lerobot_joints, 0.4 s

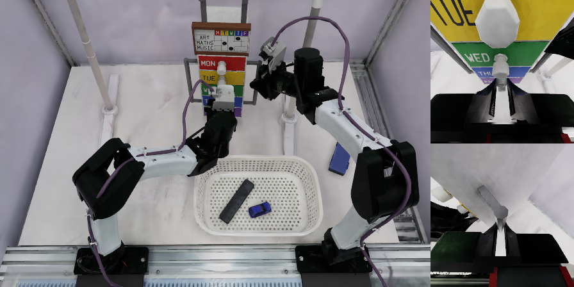R joints 15 94 72 1 -31 -14, 447 -103 239, 64 70 -32, 75 -66 4, 13. L joints -51 106 62 33 -46 -8, 405 -7 177, 99 -7 -14, -8 -100 0, 22. Camera -175 0 944, 51 2 -86, 0 -100 -2
{"right_j1.pos": 15.4, "right_j2.pos": 93.7, "right_j3.pos": 71.6, "right_j4.pos": 0.8, "right_j5.pos": -30.7, "right_j6.pos": -13.9, "right_grip.pos": 14, "left_j1.pos": -51.4, "left_j2.pos": 106.1, "left_j3.pos": 62.2, "left_j4.pos": 32.6, "left_j5.pos": -46.2, "left_j6.pos": -8.2, "left_grip.pos": 25}

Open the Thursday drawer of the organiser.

{"right_j1.pos": 15.0, "right_j2.pos": 94.0, "right_j3.pos": 71.7, "right_j4.pos": 1.7, "right_j5.pos": -29.2, "right_j6.pos": -14.4, "right_grip.pos": 0, "left_j1.pos": -56.7, "left_j2.pos": 99.9, "left_j3.pos": 53.5, "left_j4.pos": 33.8, "left_j5.pos": -51.4, "left_j6.pos": -9.9, "left_grip.pos": 0}
